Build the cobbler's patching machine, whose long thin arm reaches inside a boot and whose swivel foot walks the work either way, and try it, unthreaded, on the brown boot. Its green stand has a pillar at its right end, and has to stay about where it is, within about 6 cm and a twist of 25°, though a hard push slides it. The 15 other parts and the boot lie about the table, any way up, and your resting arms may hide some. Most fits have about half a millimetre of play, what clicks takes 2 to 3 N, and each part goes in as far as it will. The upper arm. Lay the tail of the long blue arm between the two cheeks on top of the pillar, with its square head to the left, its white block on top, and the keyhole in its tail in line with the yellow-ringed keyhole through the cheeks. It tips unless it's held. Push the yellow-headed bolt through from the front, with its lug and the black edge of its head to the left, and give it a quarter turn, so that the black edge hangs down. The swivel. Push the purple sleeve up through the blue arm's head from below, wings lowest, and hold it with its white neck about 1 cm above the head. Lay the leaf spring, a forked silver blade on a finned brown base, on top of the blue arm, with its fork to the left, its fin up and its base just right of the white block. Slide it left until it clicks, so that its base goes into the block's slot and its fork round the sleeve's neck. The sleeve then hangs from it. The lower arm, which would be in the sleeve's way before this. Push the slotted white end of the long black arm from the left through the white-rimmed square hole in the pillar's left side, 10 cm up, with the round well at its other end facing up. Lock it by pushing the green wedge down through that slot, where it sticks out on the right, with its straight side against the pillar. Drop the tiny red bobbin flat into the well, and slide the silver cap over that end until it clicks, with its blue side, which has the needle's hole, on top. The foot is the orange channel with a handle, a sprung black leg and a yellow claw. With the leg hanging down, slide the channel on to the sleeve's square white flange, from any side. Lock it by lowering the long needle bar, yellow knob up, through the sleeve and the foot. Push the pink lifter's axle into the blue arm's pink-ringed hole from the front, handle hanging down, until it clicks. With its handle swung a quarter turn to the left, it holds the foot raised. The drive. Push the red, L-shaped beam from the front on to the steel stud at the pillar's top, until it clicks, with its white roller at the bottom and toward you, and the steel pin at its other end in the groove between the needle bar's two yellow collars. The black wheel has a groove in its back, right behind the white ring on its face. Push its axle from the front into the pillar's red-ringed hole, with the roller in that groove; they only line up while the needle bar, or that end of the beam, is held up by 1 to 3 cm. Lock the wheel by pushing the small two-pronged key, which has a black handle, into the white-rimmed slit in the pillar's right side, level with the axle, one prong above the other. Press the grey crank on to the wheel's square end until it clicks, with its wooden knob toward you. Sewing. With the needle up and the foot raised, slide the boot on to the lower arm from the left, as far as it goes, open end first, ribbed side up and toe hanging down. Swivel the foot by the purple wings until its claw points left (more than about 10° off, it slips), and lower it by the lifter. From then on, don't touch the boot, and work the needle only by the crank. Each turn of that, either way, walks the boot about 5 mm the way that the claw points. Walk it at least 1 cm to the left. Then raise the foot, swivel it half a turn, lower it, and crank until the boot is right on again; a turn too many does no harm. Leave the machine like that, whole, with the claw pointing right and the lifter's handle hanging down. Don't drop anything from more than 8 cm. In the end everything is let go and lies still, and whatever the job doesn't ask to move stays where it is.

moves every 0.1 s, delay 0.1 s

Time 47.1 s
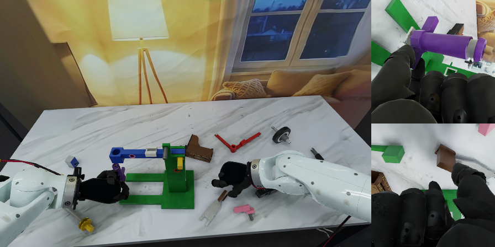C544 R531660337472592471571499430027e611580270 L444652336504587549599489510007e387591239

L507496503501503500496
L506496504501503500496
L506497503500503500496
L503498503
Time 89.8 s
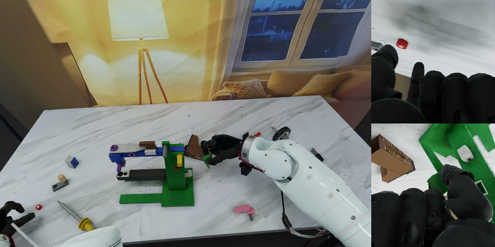C544 R515639354421558478525498403012e595605261 L366668319530565570406507534033e459606272

R490489499489512511491 L498497503e497496508
R490489499489512511491 L498495504
R494493499493507507491 L498495504
R495494499494506506491 L498496503
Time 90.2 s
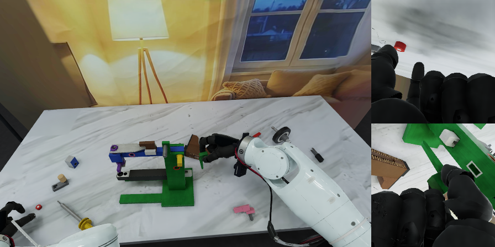C544 R511635354411543483511485402012e592608258 L366669319530565570406507535033e457606273

R496493499493508507491 L498497502
R494492498493507508492 L499498502
R497496499496504505492
R497496500497504504492 Le499496506
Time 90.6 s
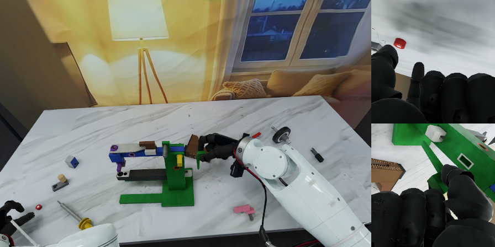C544 R509633353407534488504476403012e589610256 L365668319530564570406506535033e457606273

R496495500495506505492 Le499496507
R495493500494506506492
R496494500495505506492
R498496500497503503492
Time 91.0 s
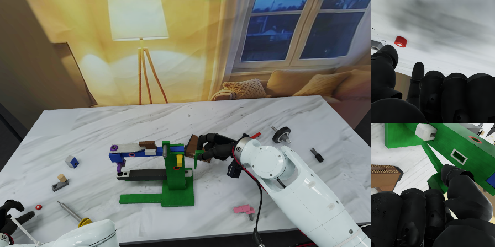C544 R508631353404526493498468405012e588611255 L365668320530564571406506535033e457605274

hold
hold
hold
hold
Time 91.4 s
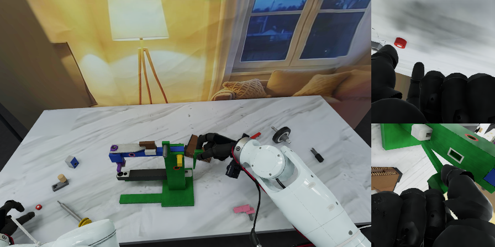C544 R508631353404526493498467406012e587611254 L365668320530564570406506535033e457605274

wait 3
R494501498
R490503498500500499492
R488504497
R490503498499500499492
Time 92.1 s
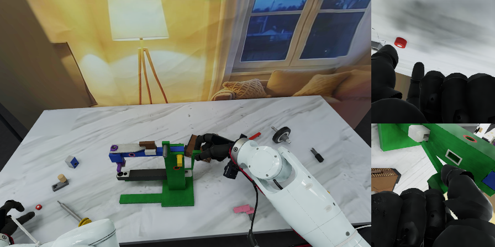C544 R505632352404526494497467406012e586612254 L365668320530564570406506535033e457605274

R493501499
R494501499
R494503499500500499492
R493504499
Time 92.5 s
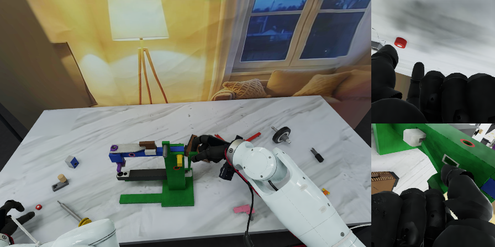C544 R503632352404527494496466406012e584612255 L365668320530564570406506535033e457605274

R494504500500499498492
R497503500
hold
hold
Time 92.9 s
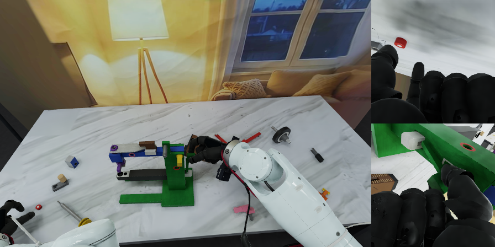C544 R501633351404528493497466406012e584613255 L365668320530564570406506535033e457605274

hold
R499504502502500500492
R498507503
R499507502
R499504502
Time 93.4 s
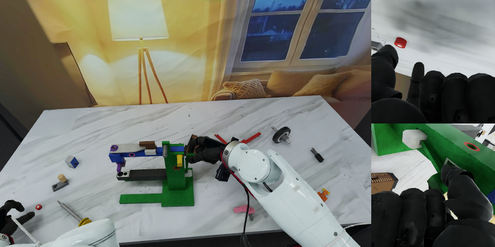C544 R501635352404528494497468405012e583613255 L365668320530564570406506535033e457605274

R500502500505500500492
R500501497509500500492
R500502492511500500492
R500502491512500500492
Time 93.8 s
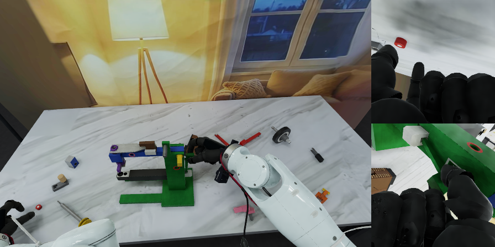C544 R500635352404528497497479402012e584613252 L365668320530564570406506535033e457605274

R501503492509500500492
R501504492509500499492
R500504491511500499492
R500505491510500500492
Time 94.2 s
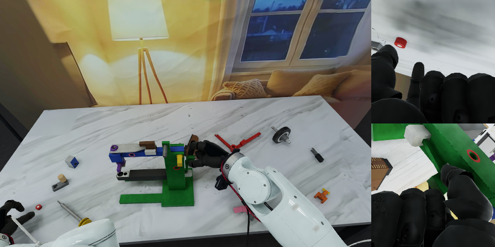C544 R501635350404528501496492400012e585614248 L365668320530564570406506535033e457605274

R500505494505499500492
R501504496
R500503498
R500503498
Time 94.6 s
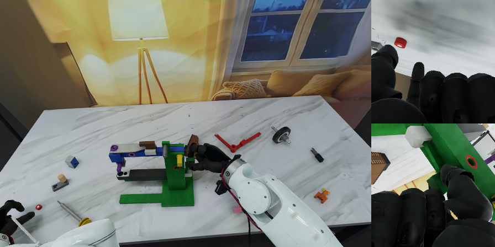C544 R501635348404527503497499400012e586614245 L365668320530564570406506535033e457605274

R500503498
R500503498
R500503498
R500503498
R500502498
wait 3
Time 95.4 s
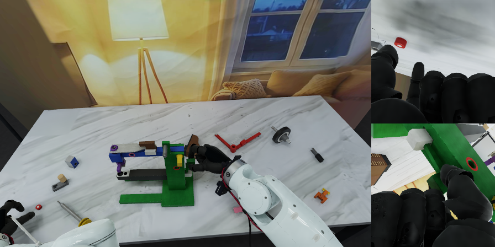C544 R501636348404528503497499400012e586614245 L365668320530564570406506535033e457605274

hold
R499506500
R499511500
R499514501
R499512501
R499508501
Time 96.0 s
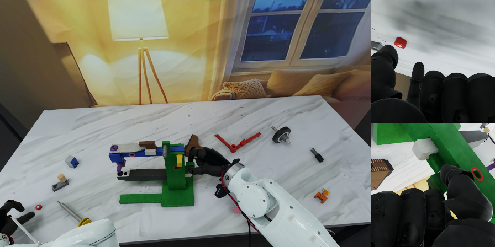C544 R501641347404528502497499400012e585614245 L365668320530564570406506535033e457605274

R500507501
R500507501
R500508501
R500508501
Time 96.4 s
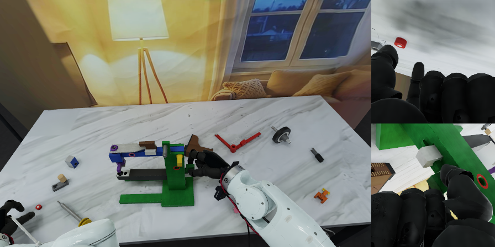C544 R500643347404527502497499400012e584615245 L365668320530564570406506535033e457605274

R500508501
R500508501
R500506501
R500505501
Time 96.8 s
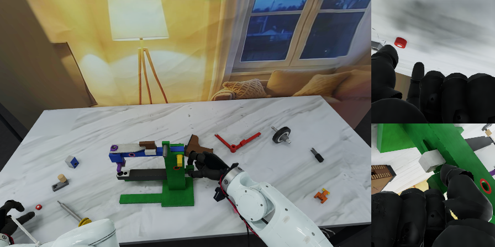C544 R500644348404527502498500400012e584615245 L365668320530564570406506535033e457605274

R500505501
R500504501
R500504501
R500504500
R500504500
R500504500
R500504500
R500504500
R500504500
R500504500
R500504500
R500502500500501500514 L500499485500495501500
R500500500500500500510 L501498470501491501500
R500500500500500500506 L503500470500491500500
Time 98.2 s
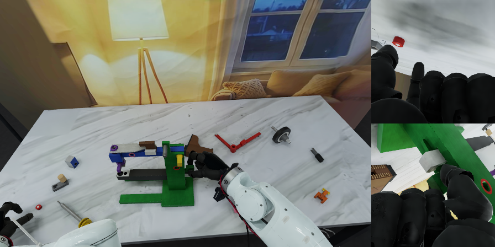C544 R500645347404527502497500400014e584615245 L365667316527564572405505531033e458605274

R502499502500500500511 L503501469500491500500
R504500502500500500511 L502499466501490500500
R506501503501501501506 L502500461500489500500
R506500504 L502499473500492500500
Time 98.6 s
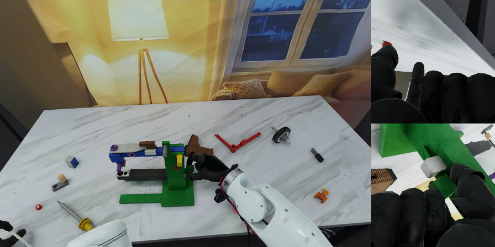C544 R500646347404527501499499400026e584615245 L366667301515564576401504516033e465604273

R512497504 L503499473500492500500
R518492504 L502498468501491500500e513500492
R521491503 L502500461500489500500e514500491
R515492503 L503502471499493500500
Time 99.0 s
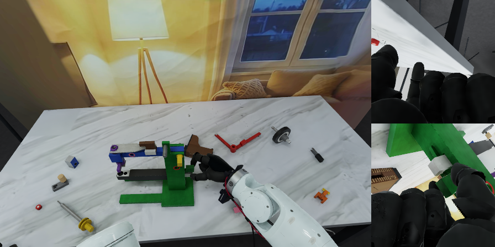C544 R505646346404527501498499400027e587613244 L367666289505563578400504504032e469603272

R512488499502501498500 L503500472500492500500
R512481495502500496500 L502498467501490500500
R514478493503499495500 L503499462500489500500
R511482497503500497500 L503500473500492500500
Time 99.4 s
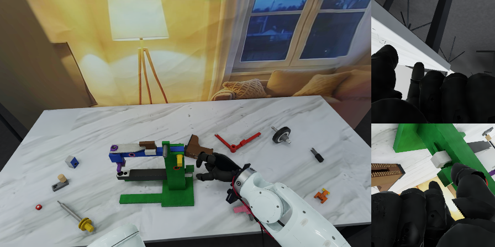C544 R510641344405532500500500400027e592611242 L368666277495562578400503491032e471602271

R506482495502500496500 L503500473500492500500
R503479491503499495500 L502499468501491500500
R502474489504498494500 L502499462500489500500
R502482493503499495500 L502500473500492500500
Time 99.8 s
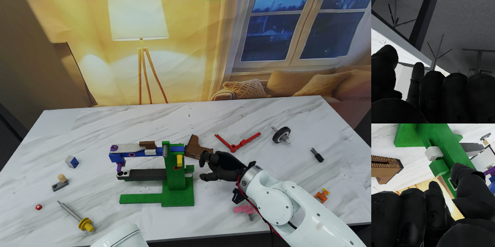C544 R511636340407538499502502400027e596609240 L369665267486561578402503481032e473602271

R502485497503500497500 L503499473500492500500
R502487497502500497500 L502498468501491500500
R502485497502500497500 L502499462500489500500
R502487499503500498500 L501500473500492500500
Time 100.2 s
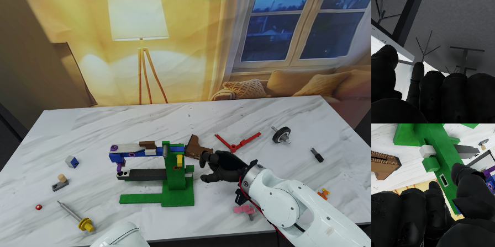C544 R511632337410543498504504400027e599607239 L370665255477560576405503469032e473601271

R502492502 L502499473500492500500e492499507
R502495503 L501498467501490501500e490500508
R502495504 L501498461501488501500
R502495504 L501499473500492500500
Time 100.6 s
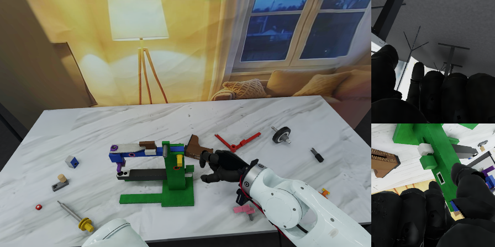C544 R511630336410544498505505400027e600606238 L371664243466560573410502457032e470602273

R502496504 L502499474500493499500
R502496504 L501498467501490500500
R501497503 L501498461500489501500
R501497502 L501499472500492500500
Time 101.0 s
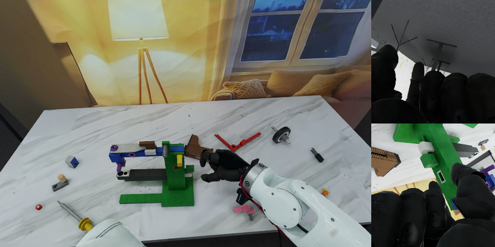C544 R511630336410544499504506400027e600606238 L372664231458559569416503446032e467603273

R500498502 L502500472500492500500
L501498466500490500500
L502499460500489500500
L501499472500492500500
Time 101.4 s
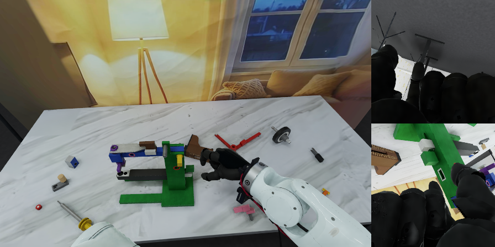C544 R512629337410544499504506400027e600606239 L373663217448558563425503434032e464604272

L502499472500492500500
L501498467501490500500e495506493
L502498460500489500500e494508491
L502499473500493500500
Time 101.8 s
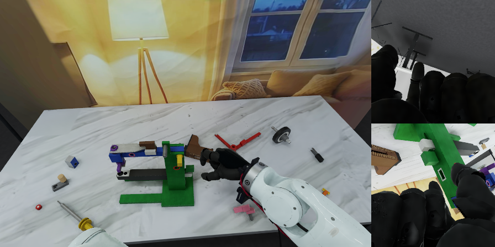C544 R512629337410544500504506400027e600606239 L374662205440557556433503425032e461607271

L501499472500492500500
L501499467501490500500
L501498461500489501500
L501499472500492501500
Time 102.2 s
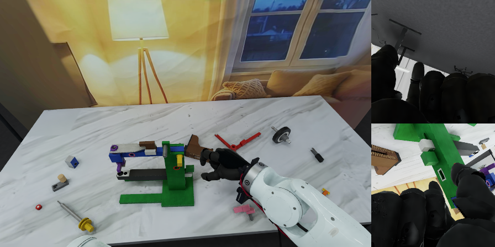C544 R511629337410544499504506400027e600606239 L375662195434557550442504419032e457609269

L501499472500492500500
L501498467501490500500
L501497461501489501500e491508488
L501498472500492500500e496506490
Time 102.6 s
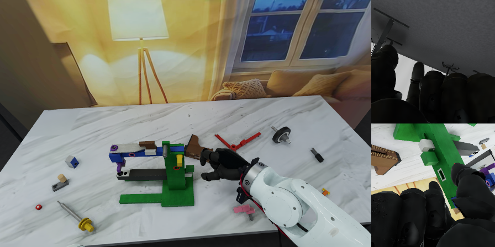C544 R511629337410544499504506400027e600606239 L375661182428555541453504412032e453611266

L502499472500493500500
L501498467501491500500
L502497461500488500500
L501497473500492501500
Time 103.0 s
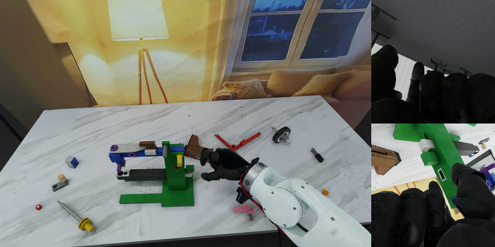C544 R511629337410544499504506400027e600606239 L377661168423555531466505406032e449614262

L503498476500489502500
L507498471501482502500
L509498480502480503500
L511499492502480503500
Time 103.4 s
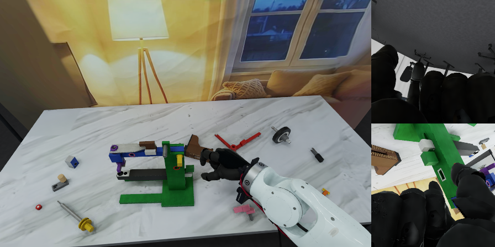C544 R511629337410544499504506400027e600606239 L379660158416553514487505401032e443613263

L513501505502480504500
L514501513501480505500
L515502523502480504500
L515502528502481504500
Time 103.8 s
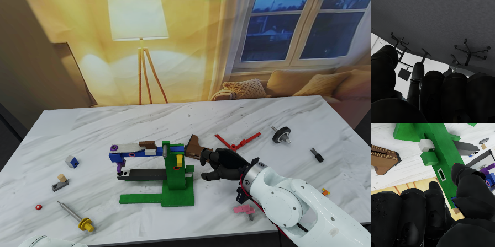C544 R511629337410544499504506400027e600606239 L384660160413548492512505401032e437607272

L515502532502481505500
L515503533503481505500e480466530
L515503534503481505500e479465526
L517503532502480505500
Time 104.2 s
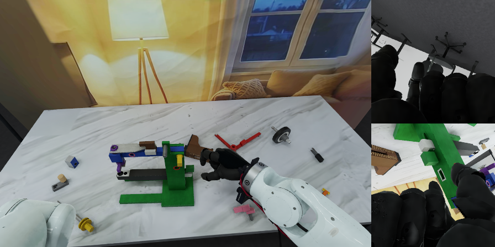C544 R511629337410544499504506400027e600606239 L390660172415542468538508408032e430595284

L517504533503480505500
L515504533503480505500
L513503531502482505500
L510504526502485504500
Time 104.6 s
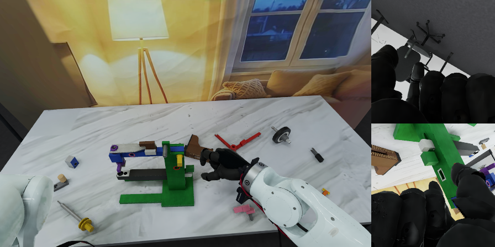C544 R511629337410544499504506400027e600606239 L398660185426537443564513424032e422583291

L508503521502488503500
L504501512501493502500
L504501510501495502500
L505500509501494502500
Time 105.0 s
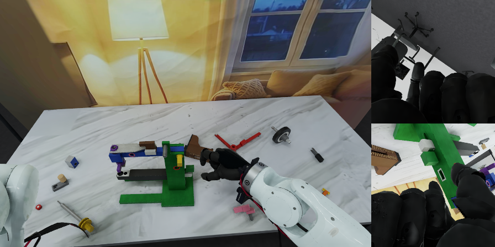C544 R511629337410544499504506400027e600606239 L400661191432535436572515432032e419578292

L504501510501494502500
L503501508500495502500
L502501507500495501500
L503501507501495501500
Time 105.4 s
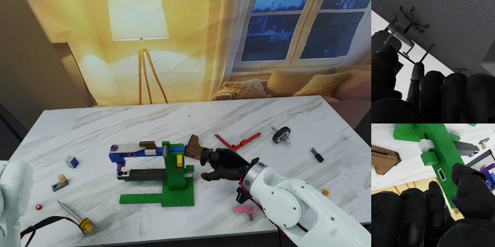C544 R511629337410544499504506400027e600606239 L402661194437534430577517439032e417576292

L503501507501496502500
L503500506500496501500
L501500503
hold
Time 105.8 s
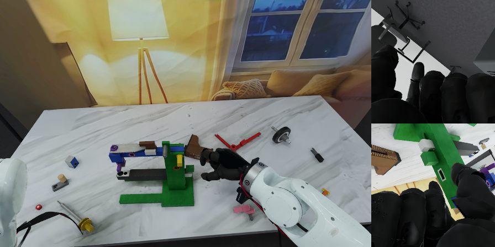C544 R511629337410544499504506400027e600606239 L403661196440533427580518443032e416575292

hold
hold
L507500512501492503500
L514501524501484505500
L515502531502481505500
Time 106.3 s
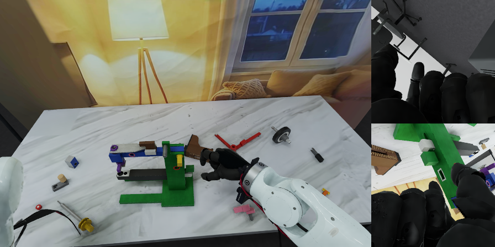C544 R511629337410544499504506400027e600606239 L405661199446532422584520450032e414573292

L515503531502481504500
L516502531502481505500
L516503531502481505500
L517502530501480504500
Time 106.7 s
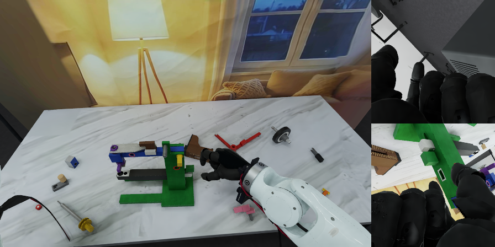C544 R511629337410544499504506400027e600606239 L411661212467530410593527475032e408568290

L516502530501480504500
L516502530501481505500
L516502530502481505500
L517501530502481505500e479486488
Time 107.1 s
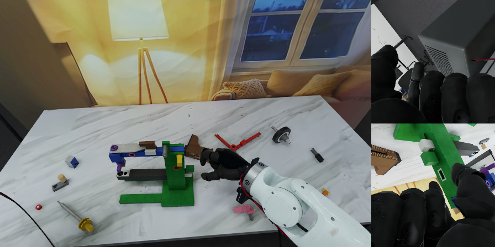C544 R511629337410544499504506400027e600606239 L419662225495529404594534505032e402563287

L517500529501481505500e478486487
L519501531502480504500
L519501530501480504500
L518500528501481504500
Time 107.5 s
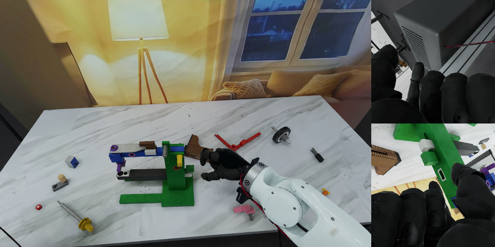C544 R511629337410544499504506400027e600606239 L425662238520530407586541532032e396559283

L518500528501481504500
L518500528501481504500e487489489
L518500528501481504500e487489489
L519499529501480504500
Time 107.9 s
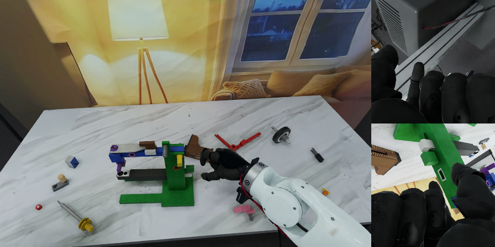C544 R511629337410544499504506400027e600606239 L432663250543534416570546554032e392555280

L519499528501481504500
L517499528501481504500
L514499528501481504500
L509499529502481504500
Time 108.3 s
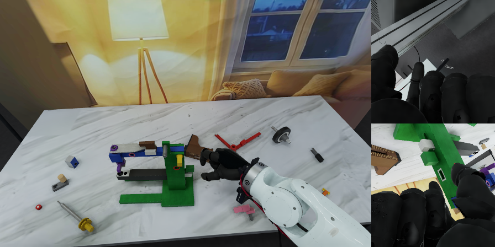C544 R511629337410544499504506400027e600606239 L437663262563538432548549572032e389551277

L505499529502481504500
L497500529503482504500
L490501529504482504500
L481502527505483504500e486496482
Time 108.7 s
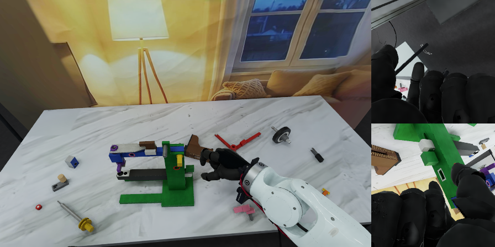C544 R511629337410544499504506400027e600606239 L437663273574544450527548583032e386549274

L476501524505486503500e486497481
L475502522504488503500
L474502521505489503500
L471502520505490503500
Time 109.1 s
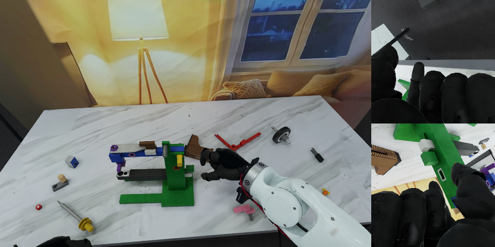C544 R511629337410544499504506400027e600606239 L426664284581551470506543590032e382548267

L468502520505490503500
L478501514503493502500
L478502513503493502500
L474502517504491502500
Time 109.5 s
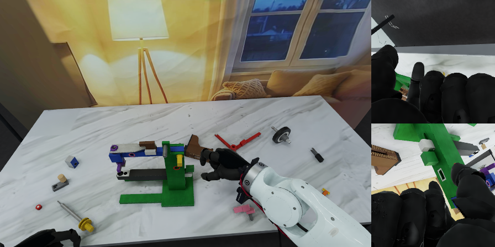C544 R511629337410544499504506400027e600606239 L416665289581555482495538592032e380548264

L469502520505490503500
L479502513504493502500
L479502513504493502500
L474502516504491502500
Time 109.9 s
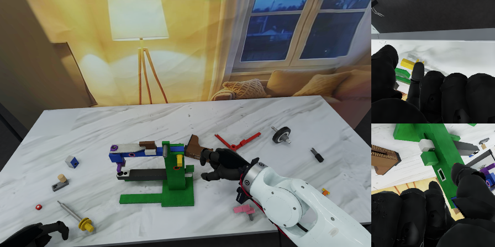C544 R511629337410544499504506400027e600606239 L405665296581559496481532593032e379550260

L469502520505490503500
L479502514503494502500
L479502513503494502500e497506492
L474503517504491502500e497508491
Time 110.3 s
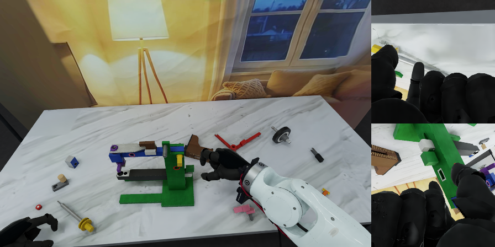C544 R511629337410544499504506400027e600606239 L396666302579562507471526592032e378552258

L469503519505490503500
L479502513504493502500
L479502513503493502500
L474503516504492502500
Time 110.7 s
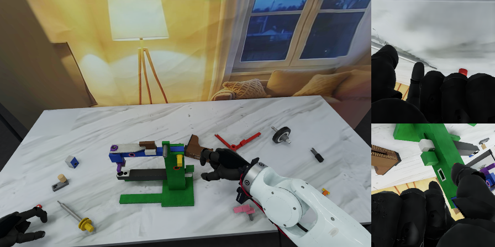C544 R511629337410544499504506400027e600606239 L384667309574564522457519588032e378555257

L471503520505491503500
L481504513503494502500
L483503512503495502500
L481503513503494502500
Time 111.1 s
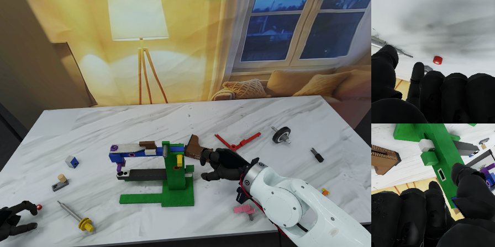C544 R511629337410544499504506400027e600606239 L374667314569564532448513585032e378559258

L482503513503494502500
L486503510502495501500
L489502508502496501500
L492502507502497501500
